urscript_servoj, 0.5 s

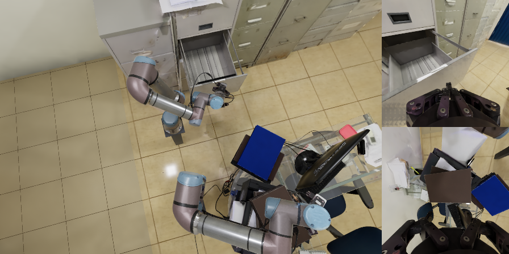R joints 65 -96 67 -81 -96 -28, 482 -413 1336, 28 -24 -93, -1 97 -25, 88. L joints 60 -112 140 -124 -46 101, 421 428 966, 41 56 -72, 80 -60 -2, 1. Camera 39 -107 2306, 6 23 -97, 97 -26 0
servoj([1.1348, -1.6829, 1.1764, -1.4164, -1.6669, -0.4894]) # right
rq_move(0) # right
servoj([1.0498, -1.9627, 2.4464, -2.1642, -0.8078, 1.7615]) # left
rq_move(254) # left

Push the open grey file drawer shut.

servoj([1.3545, -1.8537, 2.4629, -2.5274, -0.8939, 2.1038]) # left
